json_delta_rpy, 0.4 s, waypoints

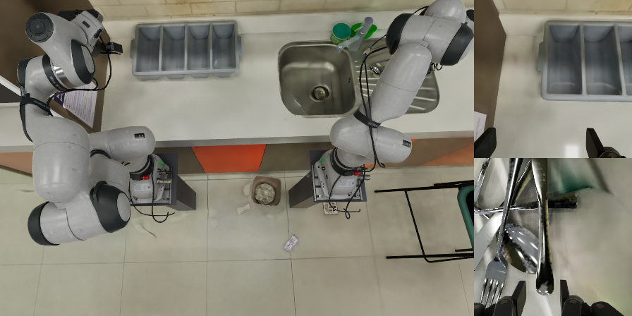R 464 -866 30, 0 0 -100, 96 -28 0, 38. L 343 477 381, 45 0 -89, 2 -100 1, 89. Camera -291 13 1241, 26 1 -96, -2 -100 -1

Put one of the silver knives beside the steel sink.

{"right": {"position": {"x": 1.1, "y": -1.1, "z": -23.9}, "rotation": {"roll": -0.1, "pitch": -0.2, "yaw": 0.1}}}
